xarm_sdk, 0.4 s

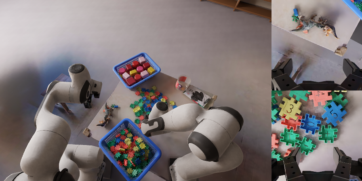R 265 -83 55, -5 12 -99, -79 -62 -3, 55. L 333 306 309, 2 2 -100, -100 4 -2, 85. Camera -119 24 1217, 51 1 -86, 4 -100 1
right.set_servo_cartesian([265.0, -83.4, 54.9, -178.1, 7.0, -51.7])
right.set_gripper_position(554)
left.set_servo_cartesian([333.3, 305.9, 309.1, -179.0, 1.0, -92.3])
left.set_gripper_position(849)

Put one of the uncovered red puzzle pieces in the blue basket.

right.set_servo_cartesian([285.5, -30.3, 51.6, -180.4, 15.3, -80.2])
right.set_gripper_position(556)
